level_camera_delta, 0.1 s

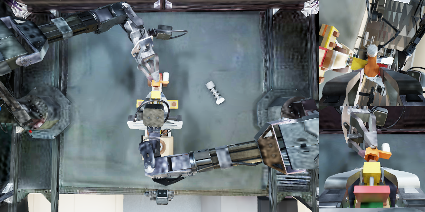R -21 530 47, 1 47 88, 100 0 -1, 27. L -24 529 106, 44 14 -88, 25 -97 -3, 25. Camera 700, -2 100 4, 100 2 0

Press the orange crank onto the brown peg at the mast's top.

R500499502499501500473 L501516504498499502475
